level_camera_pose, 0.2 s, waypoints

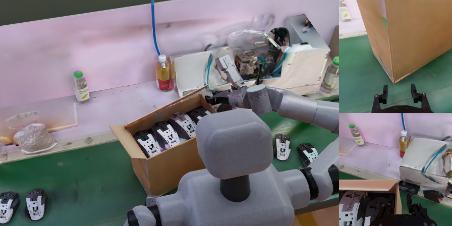R 151 1159 1062, -49 61 63, 82 6 57, 27. L -54 1406 761, 2 38 93, 100 0 -2, 49. Camera 1440, 0 76 65, 100 0 0
R538790516451561563582506557027 L487852440502538593600500498049

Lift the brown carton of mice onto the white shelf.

R535792515454560566583503555026 L486852442502538593600500498045
